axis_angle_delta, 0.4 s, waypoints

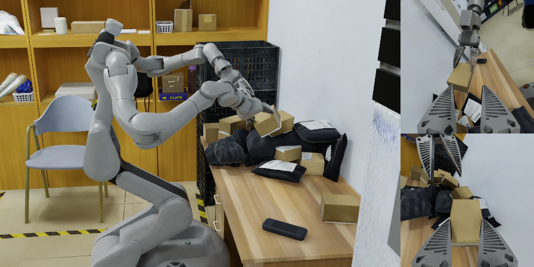R 446 -140 323, 63 59 -50, 76 -34 55, 79. L 404 5 360, 31 -81 -50, -82 5 -58, 75. Base. Camera -98 -1816 883, 15 93 -34, 99 -16 0

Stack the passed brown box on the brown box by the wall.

right position: 4.3 -7.4 -3.9; rotation: 0.34 0.26 -0.90 23.7; gripper: 4.0
left position: -2.4 6.8 -4.8; rotation: -0.50 0.23 0.84 19.2; gripper: 0.0
base: 0.0 0.0 0.0
